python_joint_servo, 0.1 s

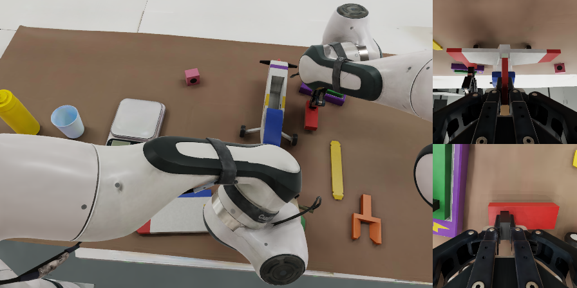R joints 12 24 0 -103 -1 126 109, 630 -259 50, 0 -3 -100, -100 8 0, 13. L joints -34 6 -41 -125 77 124 61, 349 -106 153, 81 -4 -59, 5 100 1, 9. Camera -4 8 856, 49 3 -87, 9 -100 2
right.servo_j([0.213, 0.417, 0.007, -1.789, -0.024, 2.207, 1.906])
right.gripper.move(0.013)
left.servo_j([-0.591, 0.108, -0.722, -2.188, 1.340, 2.164, 1.060])
left.gripper.move(0.009)

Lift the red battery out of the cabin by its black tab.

right.servo_j([0.205, 0.456, 0.019, -1.759, 0.001, 2.220, 1.885])
right.gripper.move(0.000)
left.servo_j([-0.590, 0.108, -0.723, -2.188, 1.340, 2.164, 1.060])
left.gripper.move(0.000)
